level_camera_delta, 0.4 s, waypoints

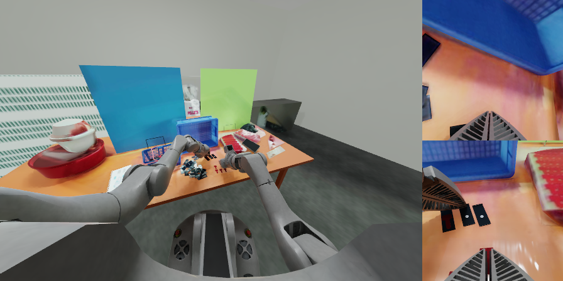R 76 550 660, -24 62 75, 96 1 29, 3. L -17 572 775, 31 70 64, 71 -62 33, 0. Base. Camera 588, 0 50 87, 100 -1 0

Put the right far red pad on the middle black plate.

R449501560501474499498 L499503498499500500500 B500500500
